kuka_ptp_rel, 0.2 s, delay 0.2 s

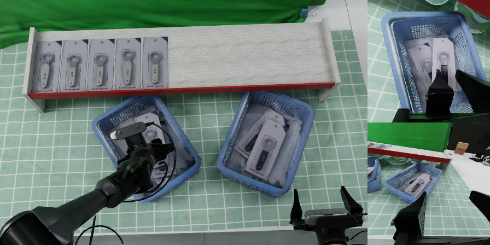R joints 4 2 1 -15 25 5, 174 -309 140, 92 -4 -39, 3 -99 16, 100. L joints -44 98 -50 46 28 -100, 318 97 64, 51 -5 -86, 25 -95 20, 39. Camera 28 11 1024, 35 -1 -94, -2 -100 0

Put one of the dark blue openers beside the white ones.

L: PTP_REL {A1 -0.06, A2 2.20, A3 0.05, A4 2.47, A5 -1.52, A6 -2.71}
L: GRIP(39.8)
